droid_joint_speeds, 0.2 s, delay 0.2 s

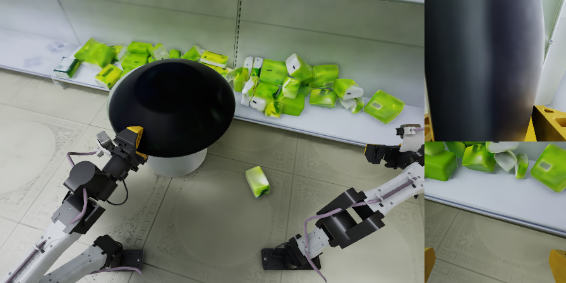R joints -64 92 95 -59 -49 -48, 275 -591 309, 84 0 -54, 0 -100 -1, 94. L joints -35 41 49 -1 -5 -90, 248 154 418, 86 -49 12, -10 6 99, 51. Camera -160 -41 981, 57 0 -82, -1 -100 -1

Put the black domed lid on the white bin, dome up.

[0.00, 0.00, 0.00, 0.00, 0.00, 0.00, 0.00, 0.58, -0.09, -0.10, -0.01, 0.29, -0.05, 0.86]
